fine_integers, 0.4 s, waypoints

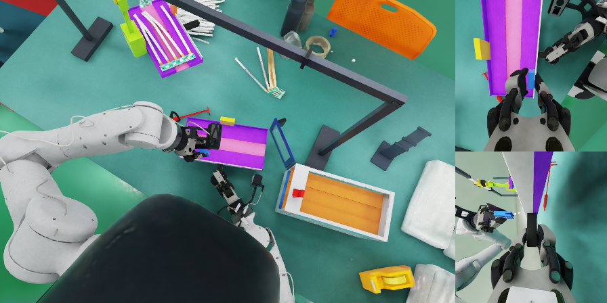R 298 98 88, 46 89 0, 0 0 -100, 19. L 326 161 174, 22 -45 -87, -89 -45 1, 12. Camera 198 -7 982, 20 12 -97, 52 -85 0
29785,9780,8754,-15393,3730,-3749,1935,32625,16096,17401,23804,-14611,6325,1228

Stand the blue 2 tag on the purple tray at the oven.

29787,9785,8738,-15402,3724,-3749,0,31391,16138,16012,23319,-15188,6218,0
